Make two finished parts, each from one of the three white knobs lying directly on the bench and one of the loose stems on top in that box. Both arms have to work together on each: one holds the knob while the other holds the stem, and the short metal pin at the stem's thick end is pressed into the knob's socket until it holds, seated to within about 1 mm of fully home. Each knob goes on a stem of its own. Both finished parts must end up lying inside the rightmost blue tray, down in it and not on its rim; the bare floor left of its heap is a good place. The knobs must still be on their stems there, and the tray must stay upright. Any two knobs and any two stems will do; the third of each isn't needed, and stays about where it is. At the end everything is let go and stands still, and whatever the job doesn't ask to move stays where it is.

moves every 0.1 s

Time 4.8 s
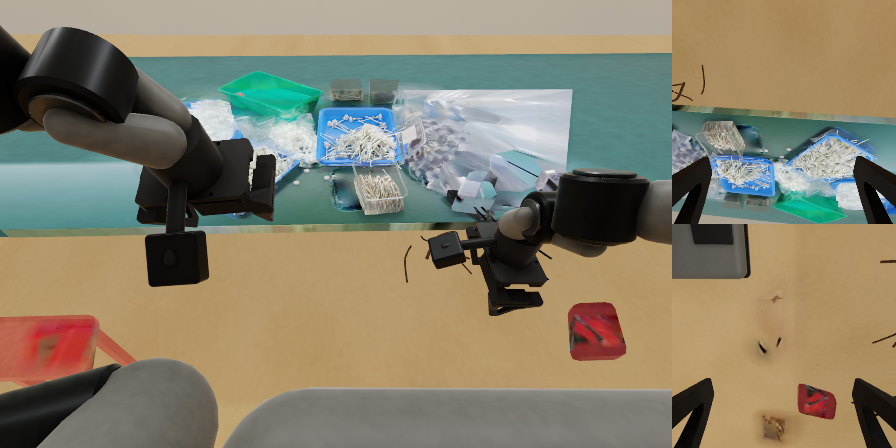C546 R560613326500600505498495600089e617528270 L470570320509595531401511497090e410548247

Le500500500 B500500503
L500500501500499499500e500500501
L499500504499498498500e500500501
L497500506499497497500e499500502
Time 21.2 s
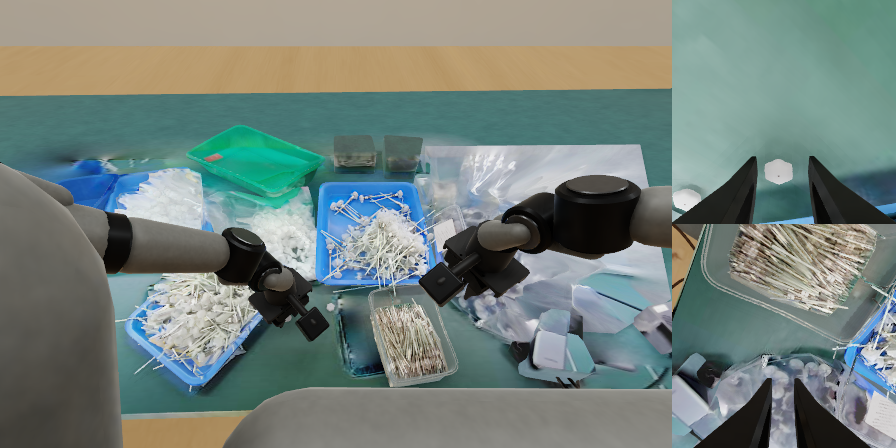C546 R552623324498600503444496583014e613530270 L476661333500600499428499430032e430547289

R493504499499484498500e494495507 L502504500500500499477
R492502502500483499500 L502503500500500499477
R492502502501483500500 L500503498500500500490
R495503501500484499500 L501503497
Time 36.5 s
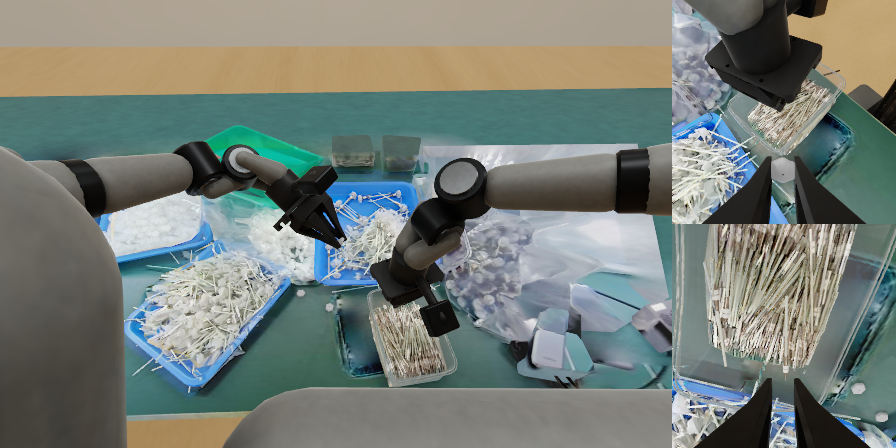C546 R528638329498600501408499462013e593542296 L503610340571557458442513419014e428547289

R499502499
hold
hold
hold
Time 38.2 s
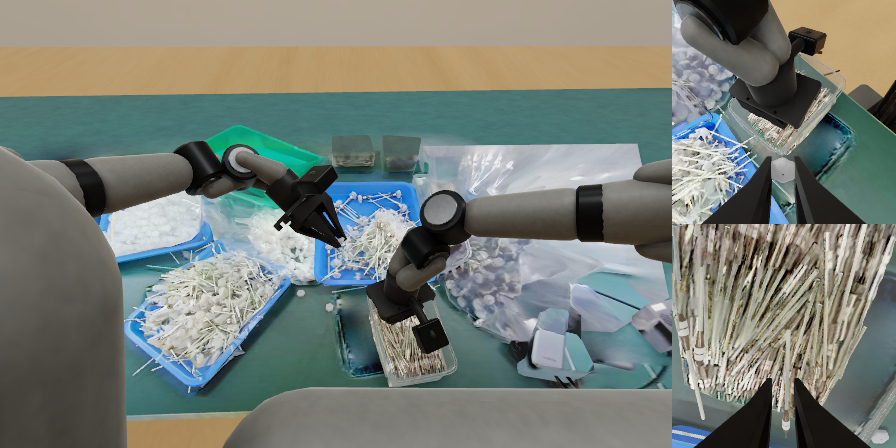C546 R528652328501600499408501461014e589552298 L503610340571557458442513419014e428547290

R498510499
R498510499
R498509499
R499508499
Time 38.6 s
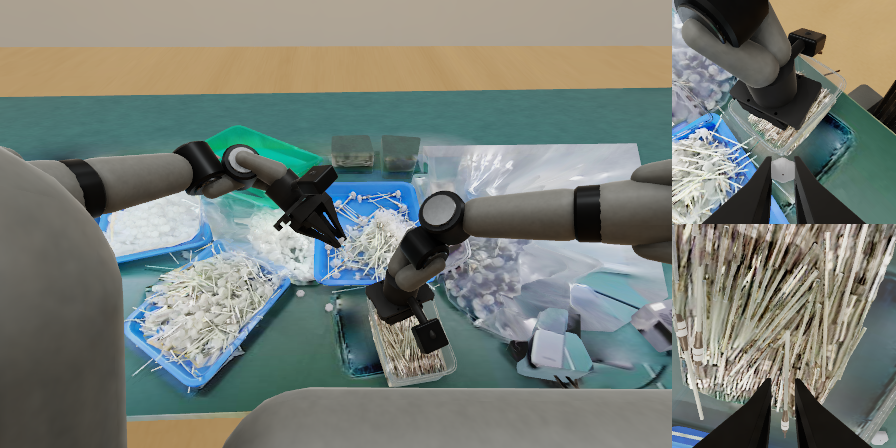C546 R528653328501600499408501460014e589552299 L503610340571557458442513419014e428547289

R499506499500501501485
R499505499500501501485
R496504497500501502495
R493504496
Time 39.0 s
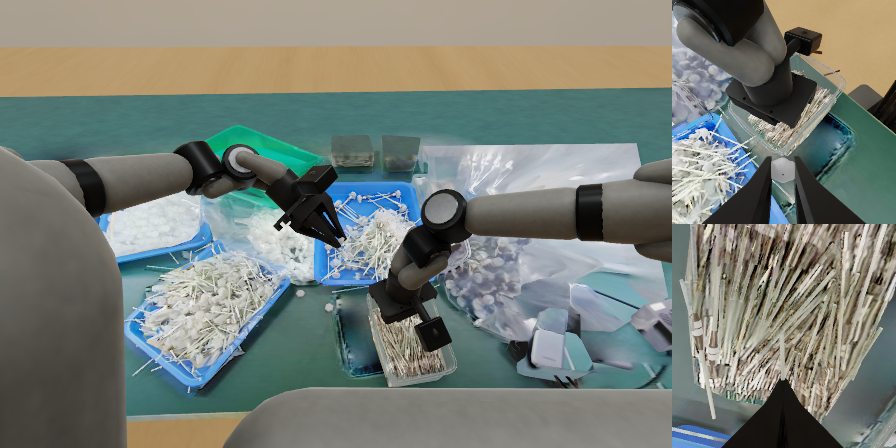C546 R530653329503600500408502460000e589552298 L503610340571557458442513419014e428547289

R494504496
R494504496
R495494496
R495485497
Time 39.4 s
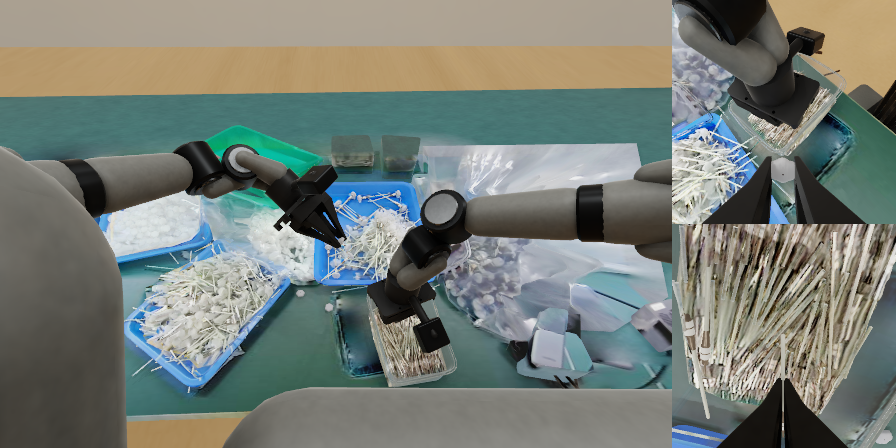C546 R528652327501600498408500460001e590551298 L503610340571557459442513419014e428547289

R497473498
R503466504
R505470505
R504477502
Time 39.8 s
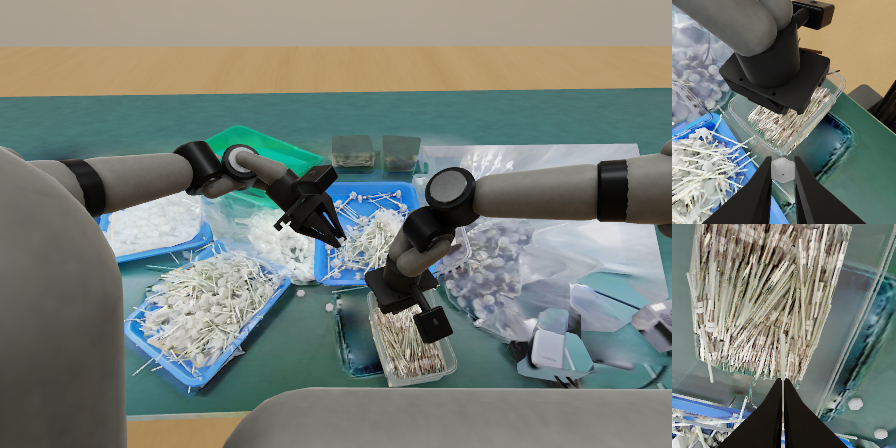C546 R527641327500600498408499461001e591545298 L503610340571557458442513419014e428547289

R503487501
R502496502
R502501502
R502503501
R500500500
R500500500
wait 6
R499497500503497502500
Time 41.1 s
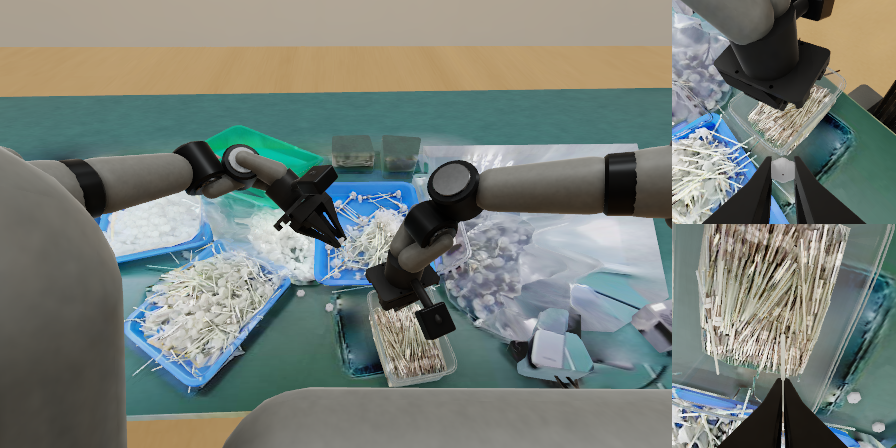C546 R527639327500600500408500460001e592543297 L503610340571557458442513419014e428547289

R498494501506494503500
R496491501509491506500
R497489502511489507500
R497487502512488507500
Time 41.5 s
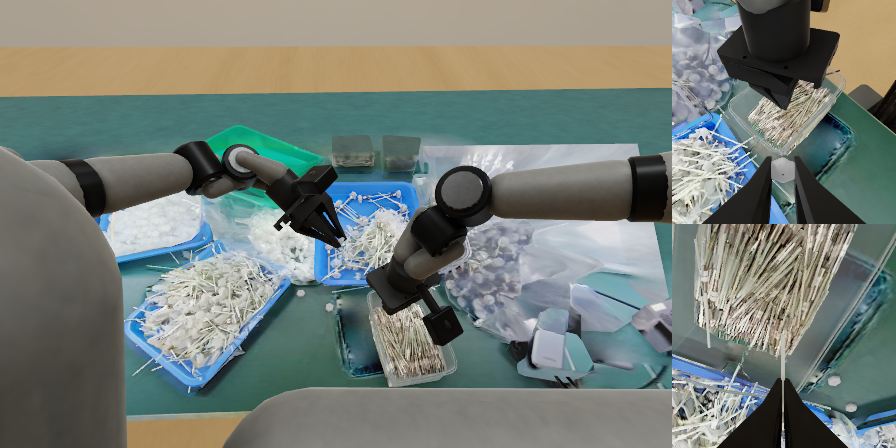C546 R525636328492599513415500447001e596541294 L503610340571557458442513419014e428547290

R498487502513488507500
R497487501512488508500
R497488501512488507500
R497487503512488507500 L505503498
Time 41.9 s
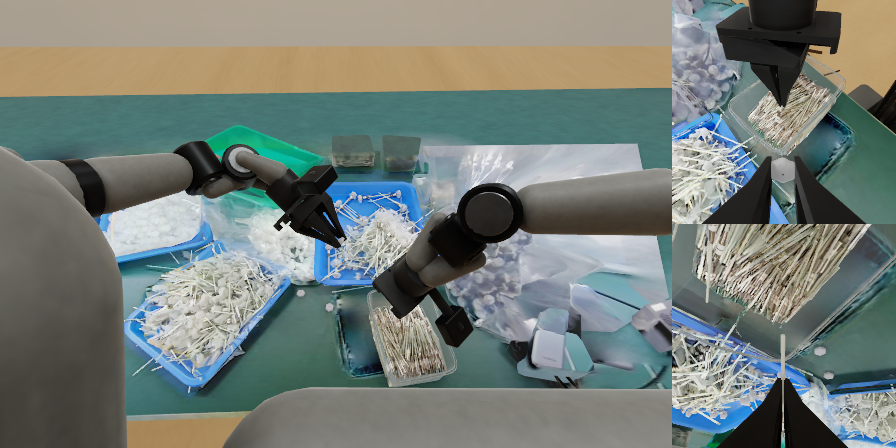C546 R523631328479593529426504432001e601538289 L503610340571557458442513419014e428547290

R496487501512488508500 L509506496501501500500
R498488501510490506500 L511509495
R500492499507493504500 L512510494
R498492501506494504500 L511509494
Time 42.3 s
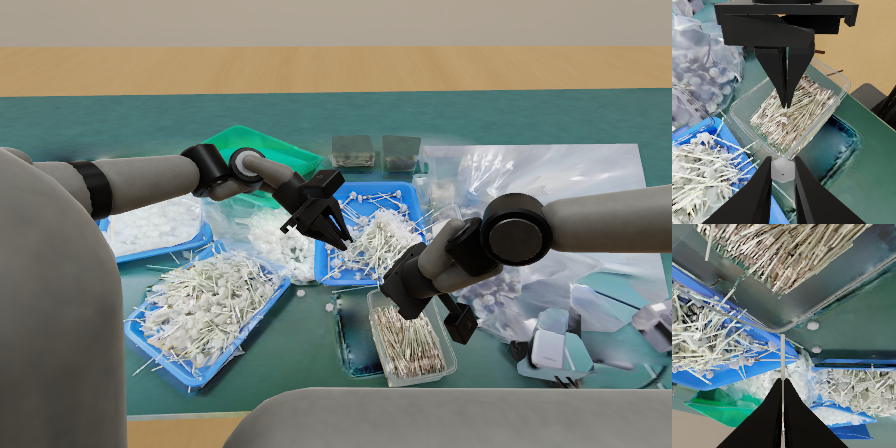C546 R522627329468587538435509424001e605536284 L506611339571557459442515420014e429547290

R498494500504495504500 L509509495
R499496500503496502500 L507509495
R500497499502497502500 L505508495
R498496499502497502500 L505508496
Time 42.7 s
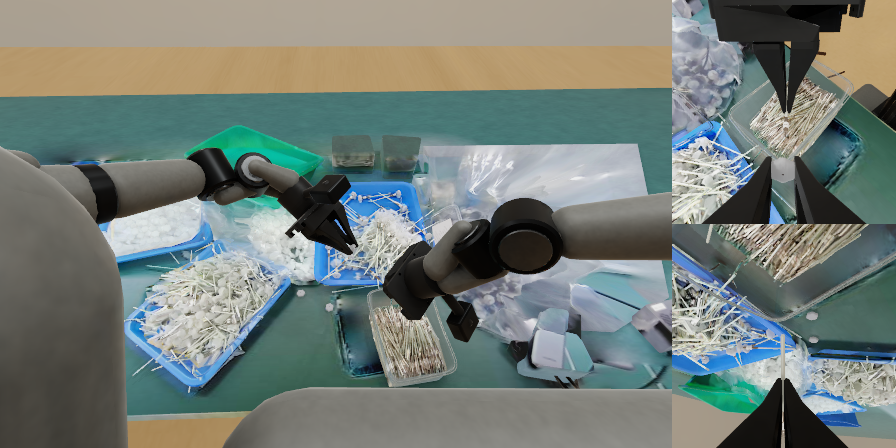C546 R522626329464584541439512422001e606536282 L508612338571557459442515420014e429548290

R499496499503496502500 L506508496
R498495499503496503500 L506509495
R499496499502497502500 L506508495
R500498500 L504507497
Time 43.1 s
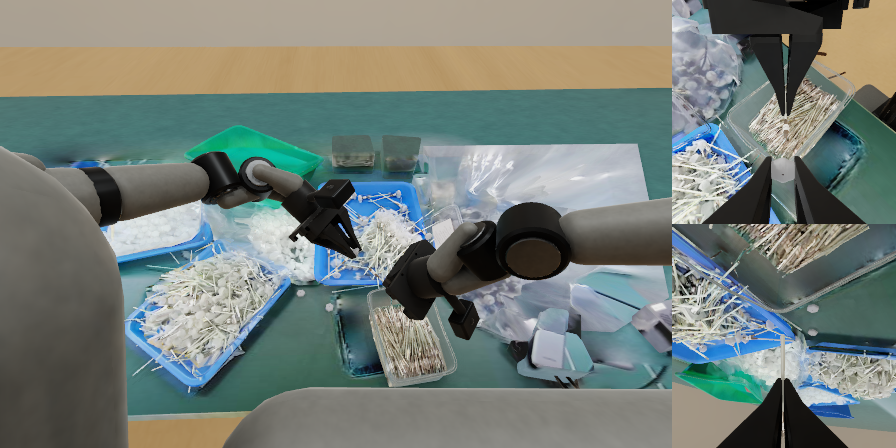C546 R522624330461581543441514420001e607535281 L510613337571557459442515420014e430548291

R499499499 L503506498
L502505498
L501505498
L501505498
L501505499
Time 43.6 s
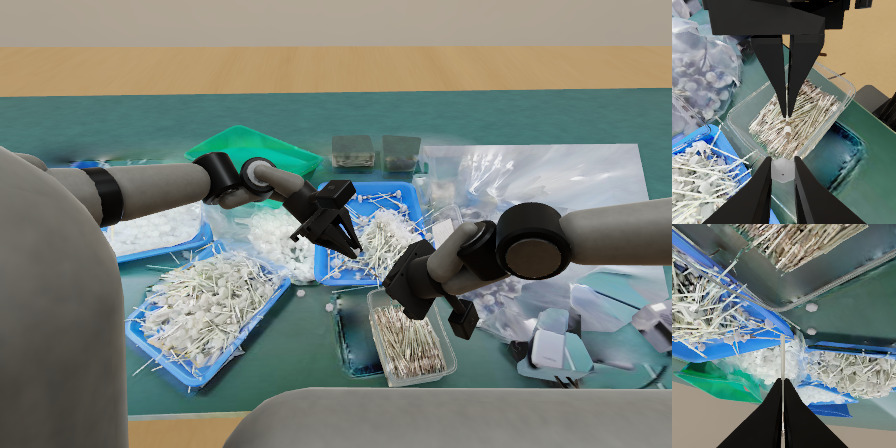C546 R521624329460581542442513420001e607535281 L510613337571557459442515420014e430548291

L501505499
L501505498
L501505498
L501505499
L501505499
L501505499
L501505499
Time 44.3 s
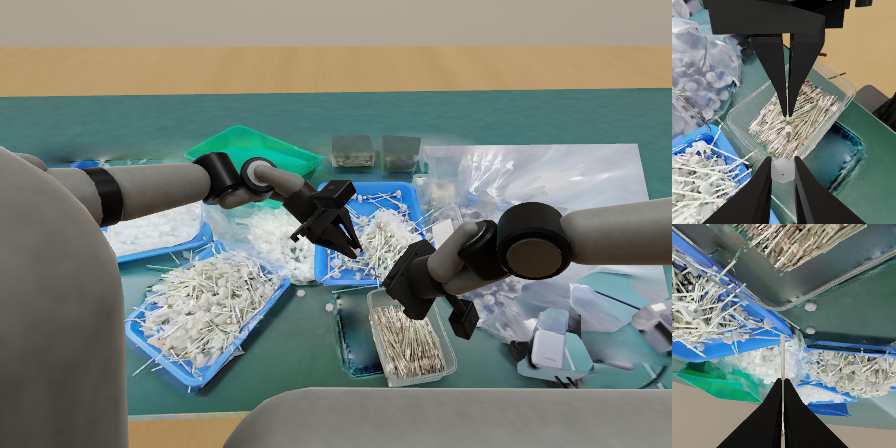C546 R521624329460581542442513420001e607535281 L510614337571557459442515420014e430549291

L501505499
L501504498
L501503499
hold
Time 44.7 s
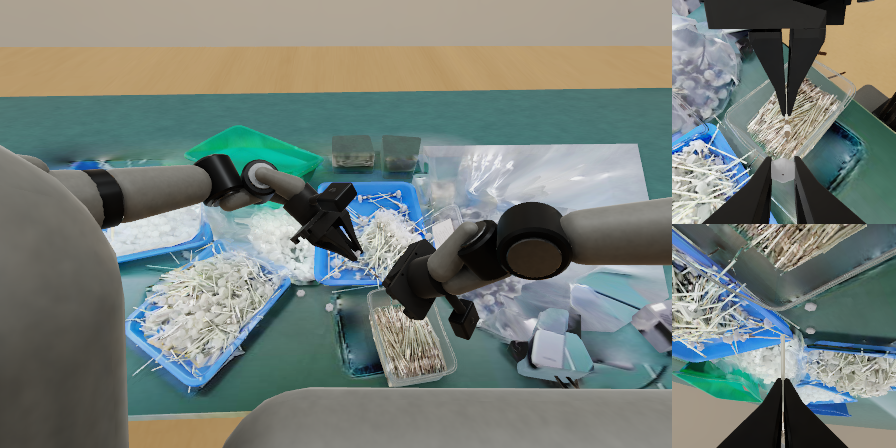C546 R521624329460581542442513420001e607535281 L510615337571557459442514420014e430549291

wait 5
L501501498
L502501496
L503501494
L501500496
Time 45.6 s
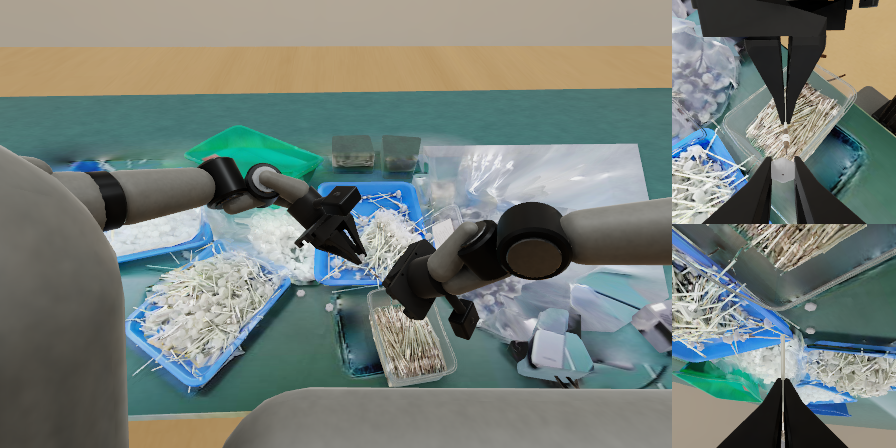C546 R521624329460581542442513420001e607535281 L512615335571557458442514420014e430549291

L500501498
L501502497
L502501497
L502502497
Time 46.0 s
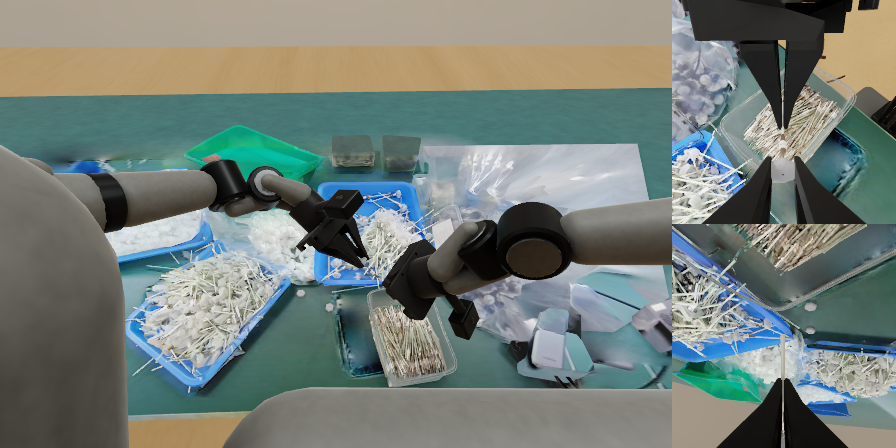C546 R521624329460581542442513420001e607535281 L513616334571557459442514420014e430549290

L502503498
L504503497
L503502497
L504503497
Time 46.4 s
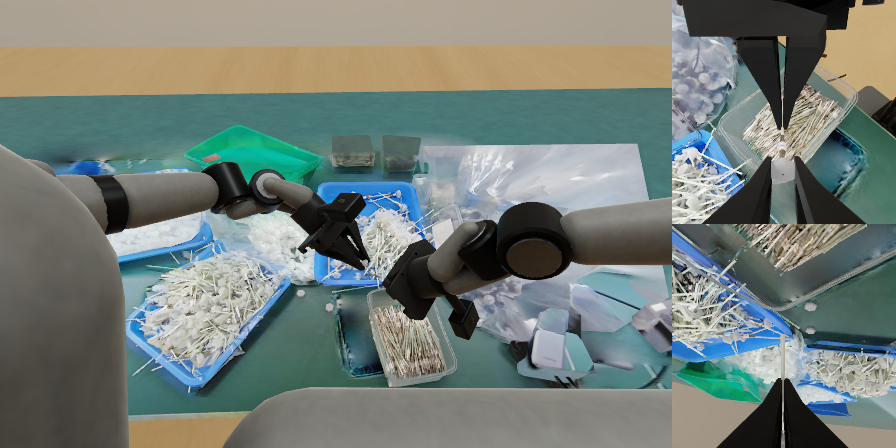C546 R521624329460581542442513420001e607535281 L513617334571558459442514420014e430549291

L504503497
L505503497
L504503497
L505504496
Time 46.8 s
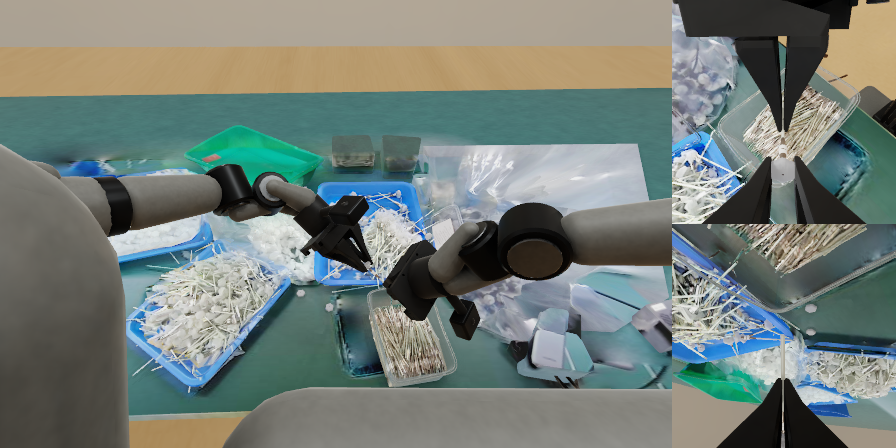C546 R522624329460581542442513420001e607535281 L514618333571558459442514420014e430550291

L506504496
L505504496
L505503496
L505504495
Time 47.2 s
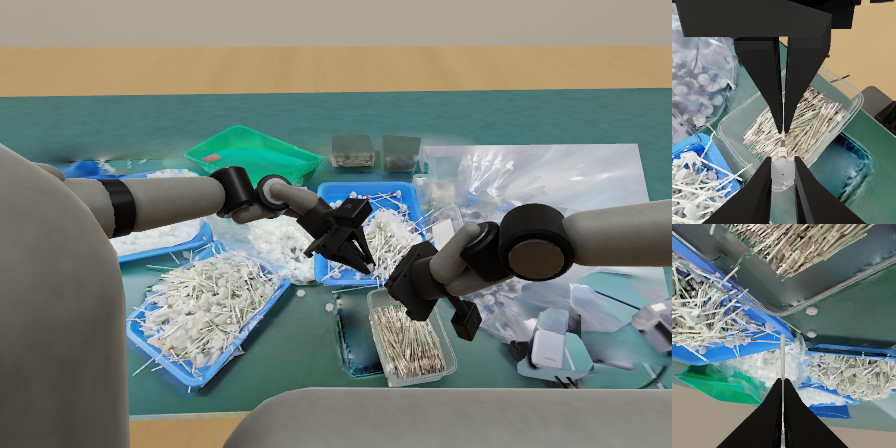C546 R522625329461582542442513420001e607535281 L515619333571558460442514419014e430550291

R498499500 L506505494
R498499500 L507505493
R497498500 L506505492
R496497500 L506505491
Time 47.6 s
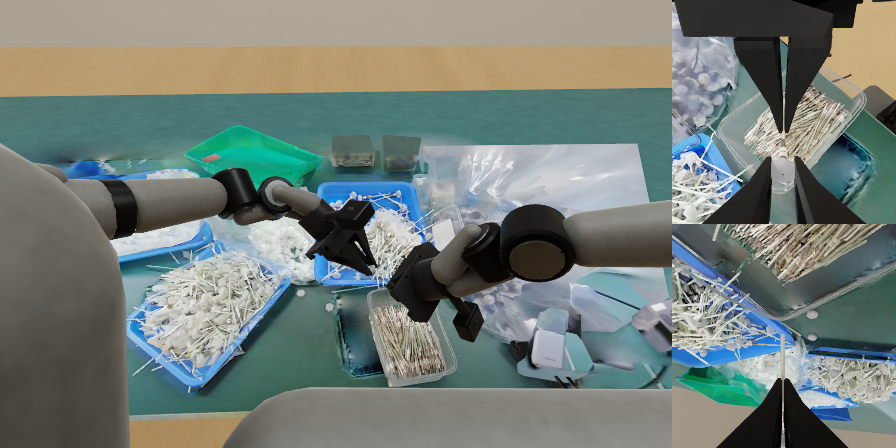C546 R523625329461582542441513420001e607535281 L516619333571558460443515419014e431551291

R495497501 L507506490
R495496501 L508506490
R494495502 L508506490
R493495502 L508506489
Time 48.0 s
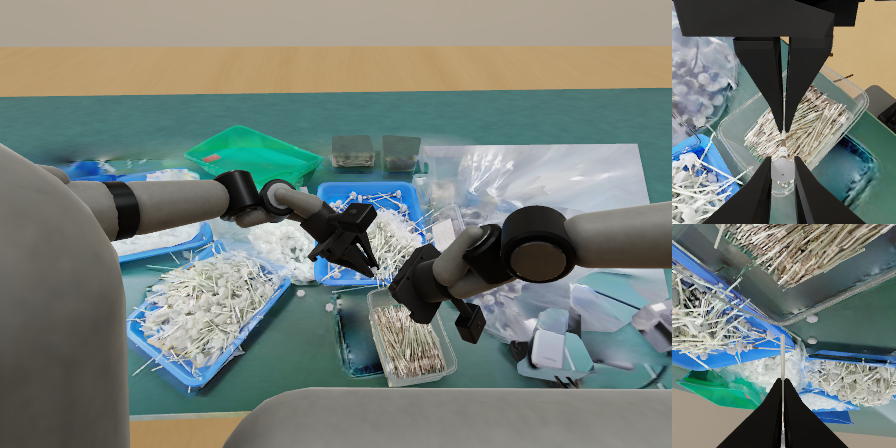C546 R524626328462583541441513420001e607535280 L517620332571558461443515419014e431551291

R492494502501499502500 L500500500500500500500
R492494503502499503500 L500500500
R492494503502499503500
R492494502501499503500
